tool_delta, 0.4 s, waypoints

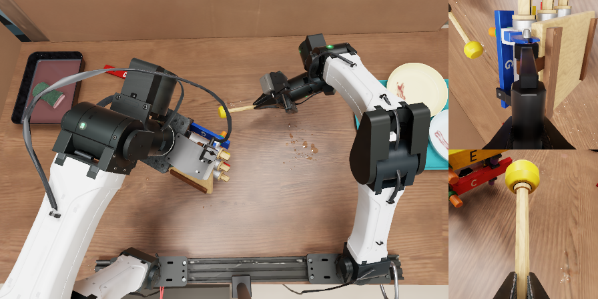R 74 656 350, -84 52 -14, -24 -13 96, 9. L -102 511 195, 18 93 32, -46 37 -81, 17. Camera 795, -2 95 32, 100 3 0

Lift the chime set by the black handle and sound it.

R522497512503507490491 L500500500501500499483
